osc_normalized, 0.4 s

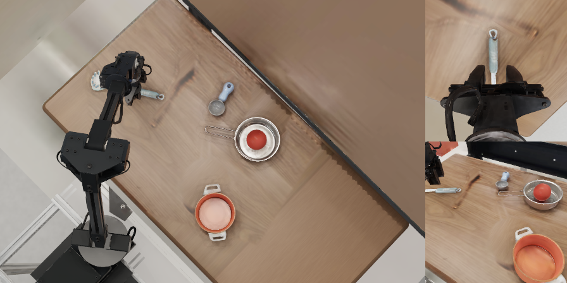R 274 185 52, -1 -1 -100, -88 -48 2, 30. Camera 119 -182 1372, 13 13 -98, 68 -73 0

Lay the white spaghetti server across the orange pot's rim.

[0.000, 0.009, -0.066, -0.022, 0.015, 0.008, -0.07]
